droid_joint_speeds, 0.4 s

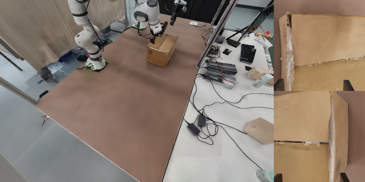R joints 2 2 22 -119 28 129 9, 516 -212 293, 1 41 -91, 0 -91 -41, 80. L joints -8 16 -25 -103 -20 129 -21, 553 124 301, 0 -45 -89, 2 -89 45, 80. Camera 846 -1152 849, -29 50 -82, 87 49 -1

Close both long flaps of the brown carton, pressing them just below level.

[-0.08, -0.15, -0.14, -0.02, 0.20, -0.22, -0.25, 0.10, 0.13, -0.36, 0.03, -0.27, -0.38, -0.11, 0.31, 0.09]
